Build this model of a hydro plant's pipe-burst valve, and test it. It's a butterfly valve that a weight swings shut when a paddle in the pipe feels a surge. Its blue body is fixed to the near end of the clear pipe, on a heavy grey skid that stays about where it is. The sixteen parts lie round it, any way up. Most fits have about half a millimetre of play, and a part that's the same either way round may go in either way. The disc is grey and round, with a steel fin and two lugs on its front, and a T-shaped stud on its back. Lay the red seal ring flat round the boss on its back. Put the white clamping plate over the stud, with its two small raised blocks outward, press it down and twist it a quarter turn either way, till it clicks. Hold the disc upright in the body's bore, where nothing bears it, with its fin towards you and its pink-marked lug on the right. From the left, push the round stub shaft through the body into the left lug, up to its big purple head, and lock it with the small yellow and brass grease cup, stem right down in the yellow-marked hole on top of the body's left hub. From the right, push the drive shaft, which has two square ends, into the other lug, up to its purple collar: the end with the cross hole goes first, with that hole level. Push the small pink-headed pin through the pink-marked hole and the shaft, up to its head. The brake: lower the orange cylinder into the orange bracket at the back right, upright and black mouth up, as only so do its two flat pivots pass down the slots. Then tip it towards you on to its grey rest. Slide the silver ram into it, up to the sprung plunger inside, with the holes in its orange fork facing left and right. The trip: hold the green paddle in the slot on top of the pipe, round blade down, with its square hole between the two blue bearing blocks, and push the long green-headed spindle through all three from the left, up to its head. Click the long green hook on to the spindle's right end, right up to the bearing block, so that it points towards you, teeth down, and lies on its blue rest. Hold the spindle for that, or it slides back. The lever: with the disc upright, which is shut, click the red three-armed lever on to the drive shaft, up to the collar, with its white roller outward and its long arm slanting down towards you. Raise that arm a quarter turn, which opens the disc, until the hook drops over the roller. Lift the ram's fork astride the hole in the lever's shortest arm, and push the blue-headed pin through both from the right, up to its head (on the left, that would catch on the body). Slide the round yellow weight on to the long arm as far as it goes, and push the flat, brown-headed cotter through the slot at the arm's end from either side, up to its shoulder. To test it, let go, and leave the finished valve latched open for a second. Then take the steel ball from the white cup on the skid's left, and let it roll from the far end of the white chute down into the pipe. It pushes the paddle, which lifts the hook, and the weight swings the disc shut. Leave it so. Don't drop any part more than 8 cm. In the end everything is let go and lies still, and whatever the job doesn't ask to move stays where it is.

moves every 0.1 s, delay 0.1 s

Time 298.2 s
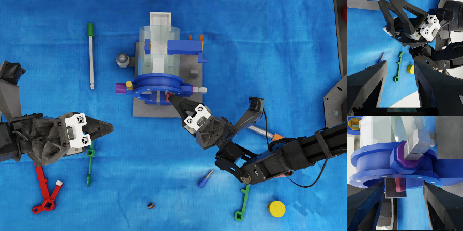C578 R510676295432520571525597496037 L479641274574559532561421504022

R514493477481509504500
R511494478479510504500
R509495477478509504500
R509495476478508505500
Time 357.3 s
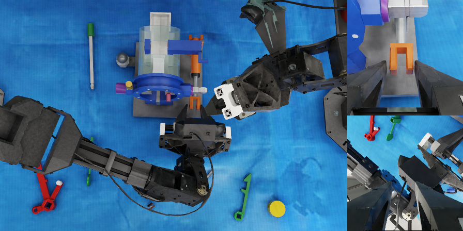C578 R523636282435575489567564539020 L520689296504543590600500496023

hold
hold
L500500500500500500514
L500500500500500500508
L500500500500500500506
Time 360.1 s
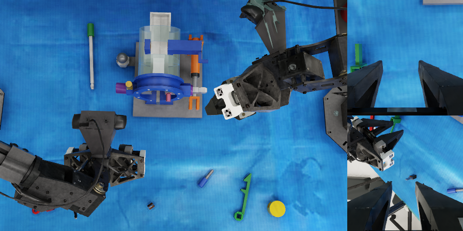C578 R523636282435575489567564539020 L475684271502588547600499497031

L475509489493500503500
L479509491494500503500
L482508491495501503500
L484509493496501504500
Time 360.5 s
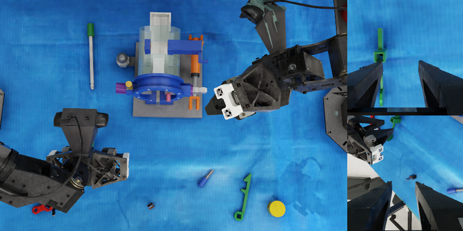C578 R523636282435575489567564539020 L468684268503592539600498498031

L486508494497501504500
L487509495497501504500
L487509494497501503500
L488509494497501503500
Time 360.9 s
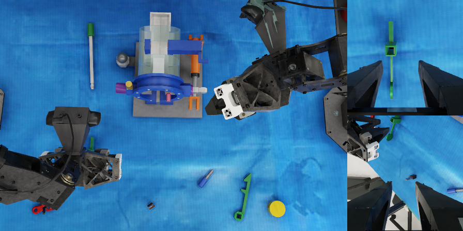C578 R523636282435575489567564539020 L465683267502594534600498498031

L489509495498501503500
L492509496499501504500
L494509498500501504500
L495508498501501503500
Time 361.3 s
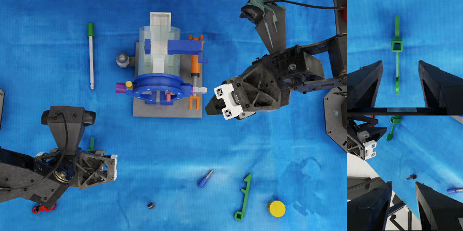C578 R523636282435575489567564539020 L463683266502595531600498498031

L495508498501501503500
L495509498501501503500
L496508499501500503500
L497507500
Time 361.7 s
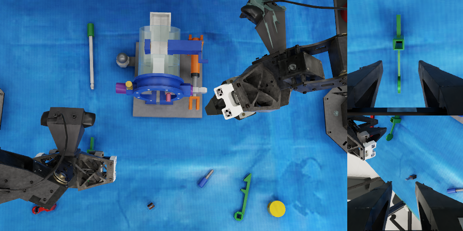C578 R523636282435575489567564539020 L462684265502595531600499497031

L498504499
L499503500
hold
hold
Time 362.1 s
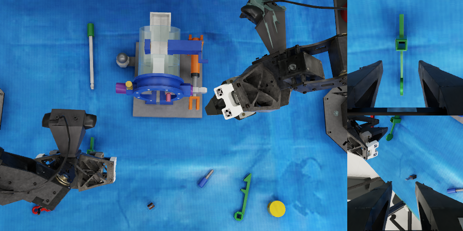C578 R523636282435575489567564539020 L461686265500595532600501497031

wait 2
L501510503
L500518507499500501500
L500519507
L501517509
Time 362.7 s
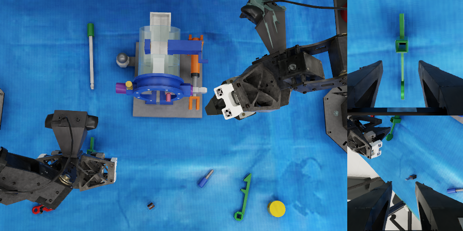C578 R523636282435575489567564539020 L461689265500595531600502496031

L500515508
L501513508
L501511507
L500510506
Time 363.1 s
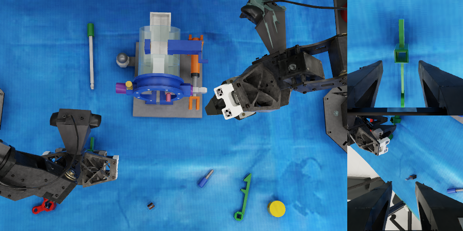C578 R523636282435575489567564539020 L461694267499595531600502496031

L500509506
L501508506
L501506506
L500505506
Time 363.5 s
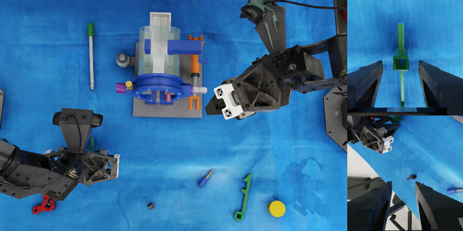C578 R523636282435575489567564539020 L461697268499595531600502495031

L500505505
L500503505
L500502505
L501501504
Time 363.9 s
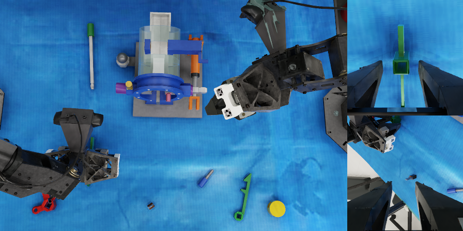C578 R523636282435575489567564539020 L461698268499595531600502495031

L501501504
L500501504500498500469
L501500503500498499469
L501500503500499499483
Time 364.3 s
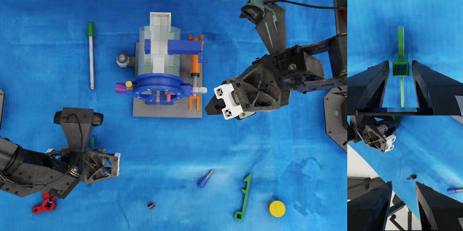C578 R523636282435575489567564539020 L461698269499595531600502496016

L500500502500499500487
L500500501500499500487
L500500501500499500487
hold
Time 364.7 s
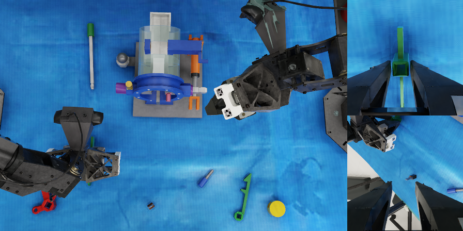C578 R523636282435575489567564539020 L462698269500595531600502497014

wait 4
R497492502494503498500 L500486500501501500490
R495486504488507496500 L502471501502501499490
R491479506485510496500 L509460504506506496490
R490478506484510496500 L518456504509510493490
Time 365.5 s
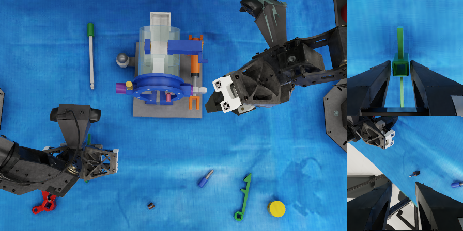C578 R522634283436576486570564530020 L461694271498594534600503497014

R492484504488507497500 L518466502508509493490
R492483504487507497500 L519466501509511492490
R491481504485508496500 L521463503511513491490
R493485504489506497500 L518469501508510493490
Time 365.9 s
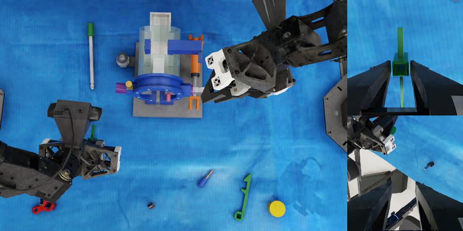C578 R520628285438576480576564512020 L465683274507589545599498488014

R493484504488507497500 L519468501509511493490
R491482503485508496500 L521463503511512492490
R493485503489506497500 L517468501509510493490
R493486505488506497500 L518466501509511492490
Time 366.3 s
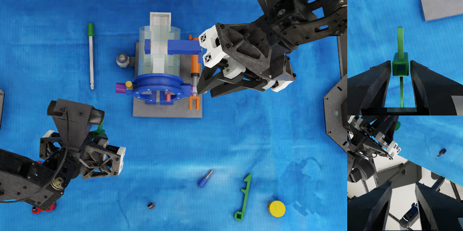C578 R518624286440576475579561495020 L470674277518582554597494477014

R492484504486508496500 L521462502511513491490
R493487504489506497500 L518468500508510492490
R493487504488506497500 L519466500509511492490
R492486503485508497500 L521461502511513492490
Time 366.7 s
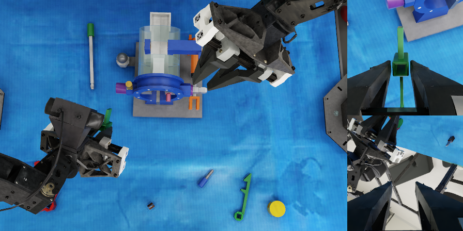C578 R517620288441575469581556481020 L475666280529574561594491466014

R493489504489506497500 L518467500509510493490
R493490503488506497500 L518465501509510492490
R492489504486508496500 L521461502512512491490
R493490503489506498500 L517466500509511492490
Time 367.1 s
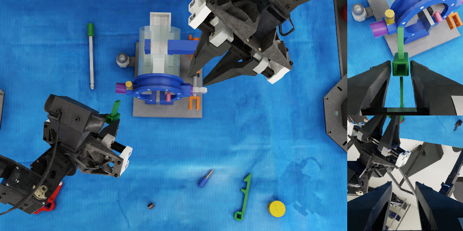C578 R515617289441572463581548466020 L480657282540564566589490455014

R493491504488506497500 L518464500510511492490
R492490504485507496500 L520460501511513491490
R494492503488506497500 L517467500509510493490
R494493504488507498500 L517465502510510492490
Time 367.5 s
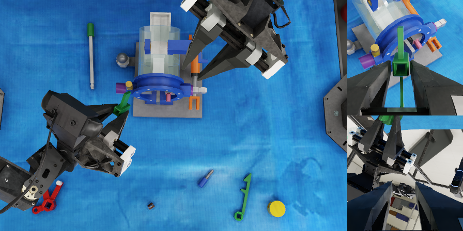C578 R513615290441569458579538452020 L485647284552552568582491444014

R492492503486508497500 L520461504512512492490
R493493503489506498500 L516467503509509493490
R494494504489506498500 L515467505509509493490
R494495504488506497500 L516466504510510493490
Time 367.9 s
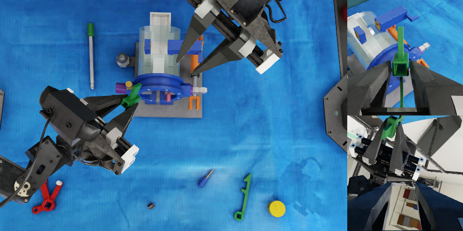C578 R511614292440566454576528441020 L490638286562541567575493435014

R494495504488506497500 L515466504510509493490
R494494503489505498500 L513471504509508494490
R494494502490505498500 L510475503508507495490
R495494502491504499500 L509477502506506495490
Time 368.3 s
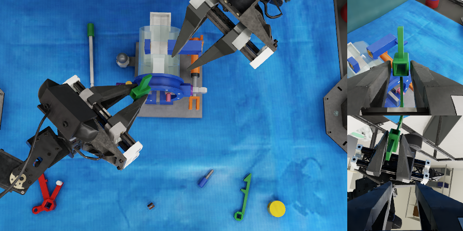C578 R509614293439562451572517433020 L495630288570530565569496428014

R496494501493503499500 L507480501505505495490
R496494501494503499500 L506481500505505496490
R497495501494502499500 L506483500504504497490
R497495500495502500500 L504486500503504497490
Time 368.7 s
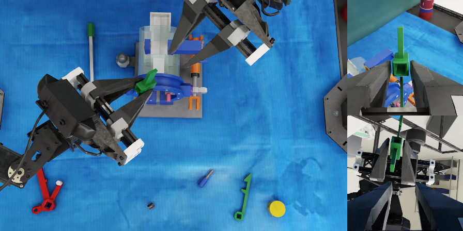C578 R508613294438560449569511429020 L497626289574524563565498424014

R496494502492504499500 L503488499502503498490
R494494503488506497500 L502490498502502498490
R494495504488506497500 L501491498
R496495502493504499500 L501491498
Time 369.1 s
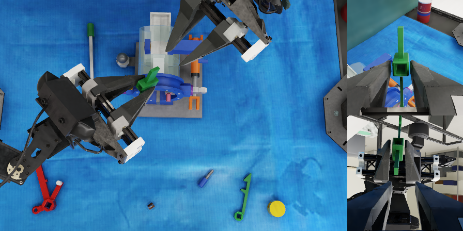C578 R507613294437557447565502424020 L498625289575523562564498423014

R498494500496501501500 L501491498
R498496499 L501493498
R499496500 L501494498
R499497500 L501496498
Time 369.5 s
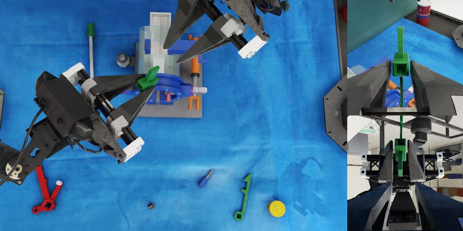C578 R506612295436555446564499423020 L498624289576521562564499423014

R499497500 L501496499
R500498500 L500497499
R500497499
R500498500
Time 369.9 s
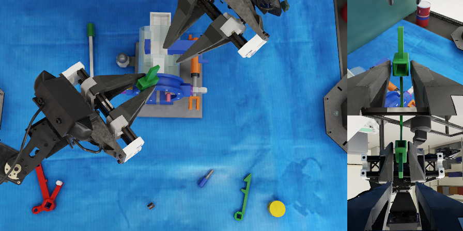C578 R506612295436554446564498423020 L498623289576521562563498423014

hold
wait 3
R493503496500501499500
R489506493
R486509491
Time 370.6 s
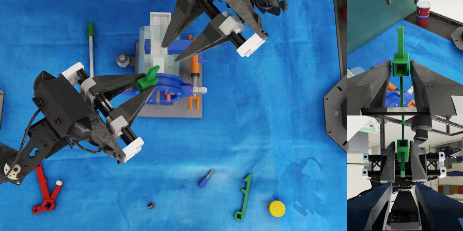C578 R506612295436554446563498423020 L498623289576521562563498423014

R489506489
R491506490
R493505491
R494505491
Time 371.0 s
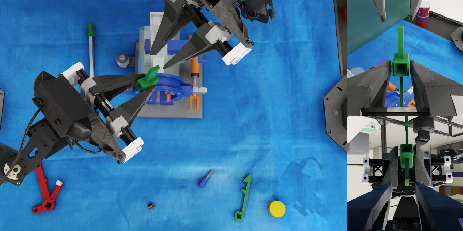C578 R502614293436554446563498422020 L498623289576521562563498423014

R495504491
R495505492
R495505492500500499500
R497503493
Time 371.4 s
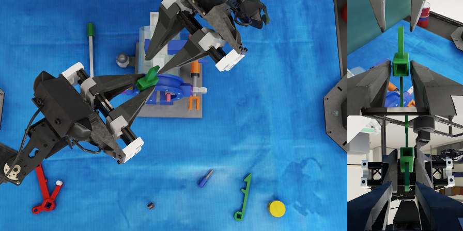C578 R500616292435555446563498422020 L498623289576521562563498423014

R498501494
R499501495
R500501496
R500501496500499499480
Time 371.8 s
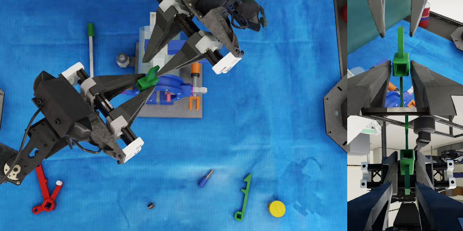C578 R499617291436555447562497422020 L498623289576521562563498423014

R500501496500499499480
R500500497500500500493
hold
hold
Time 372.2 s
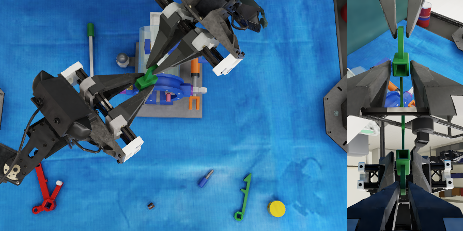C578 R499617290436555446563497422004 L497623289575521562564498423014

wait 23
L501501500500500500514
L501501500500500500509
L501500500500500500506
R501501500
hold
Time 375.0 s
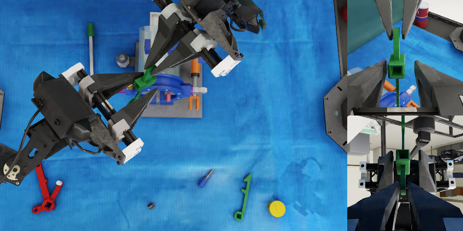C578 R499616290436555447563498422004 L498623289576521561563498422023

hold
R501502500
hold
L494499496
L489498492
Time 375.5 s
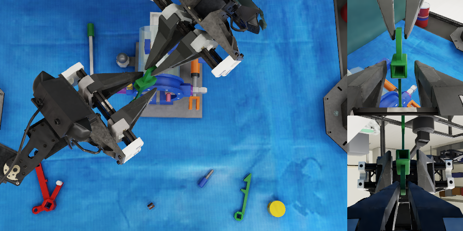C578 R499616290436555446563497422004 L497623289576521562564498423023

L487496488
L490496492
L490498494
L491499496
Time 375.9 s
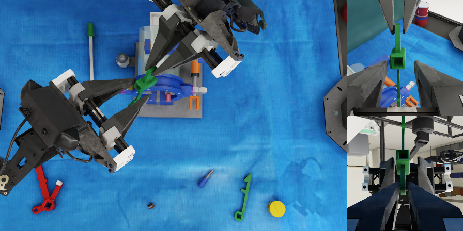C578 R499617290436555446563497422004 L495622286576521562564497423023

L490499494
L490499495
L491499495
L491499495
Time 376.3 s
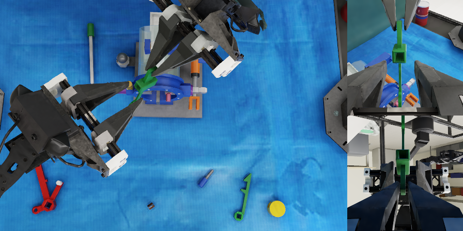C578 R499617290436555446563497422004 L492621284576521562564497423023

L492500496
L495500497
L496501499
L497501500
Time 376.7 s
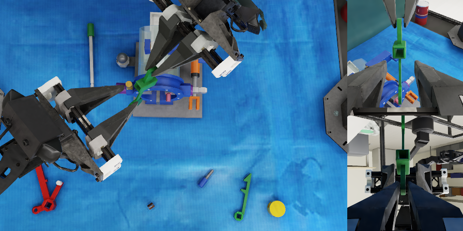C578 R499617290436555446563497422004 L491621283576521562564497423023

L497501500
L498501500
L498501500
hold
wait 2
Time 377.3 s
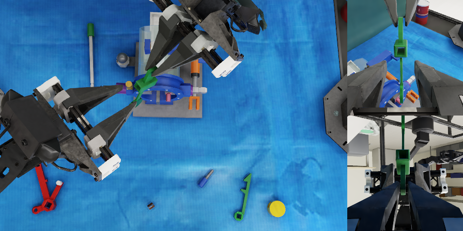C578 R499617290436555446563497422004 L490621283576521562564498423023

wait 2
R501504510501506496497
R501507520503512492497
R501509527505517489497
R502508531506518489497
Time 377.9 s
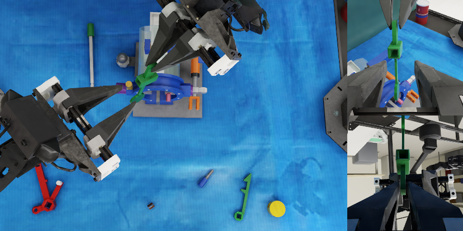C578 R499620293436560452556494417004 L490621283576521562564498423023

R502504531507517491497 L497512509495500499512
R501500530507516492497 L494523519490500498512
R500496522505512496497 L495520520491499498507
R500497520505510496497 L497523523491498499500
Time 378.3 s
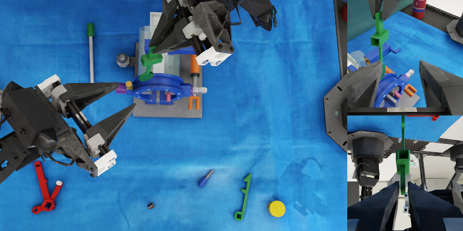C578 R500624302438572469537492407004 L489625285577524559562492422033

R500499520505511495497 L499529523489499498500
R500499521505512495497 L499534527487500498500
R499499514503508496497 L500523521492500499500
R498501514503507496497 L499523519491500499500
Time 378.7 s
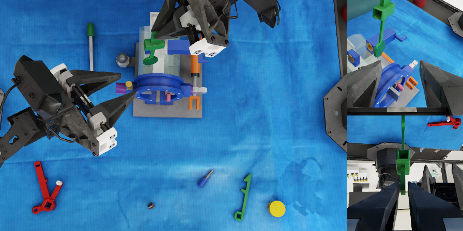C578 R500625309439577480524494403004 L488635292577530556562481424034

R499502516504509495497 L499529520489500499500
R499503520505511494497 L498535525487500500500
R498500514504508496497 L498524520491499501500
R499501513503507496497 L496524519491500501500
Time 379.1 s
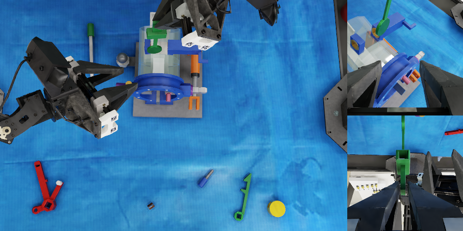C578 R501628314443582489513496401004 L488644299578536550561470427034

R498501514504509495497 L494528521489500501500
R499502517504510494497 L491533528487498502500
R499500511504507496497 L488533530486497503500
R498497505503503498497 L486532530486498503500
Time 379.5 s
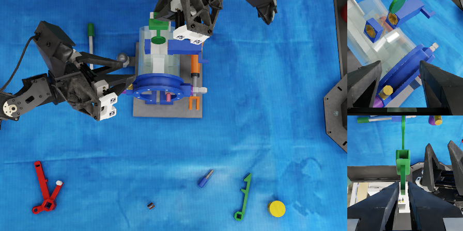C578 R501630319448586498502498400004 L486654305578544544561461431034

R498496501 L484530531487498503500
R497495500 L489521522492498503500
R498495501 L487519521492497504500
R498494501 L483521523490497504500
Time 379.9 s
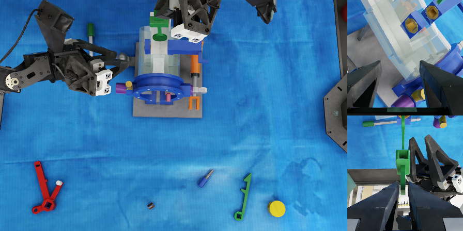C578 R501630320450586499500500400004 L481662313576552539564453439034

R498497500 L478524531488495505500
L476525533486495507500
L476525531485496509500
L481519523489497508500
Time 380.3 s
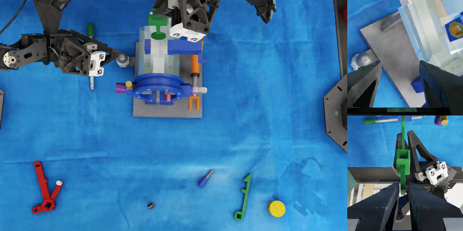C578 R500629320449586500500500400004 L475670322571562533569448449034

L487514516492497506500
L492512510492498505500
L493513513489496508500
L492514518486494512500
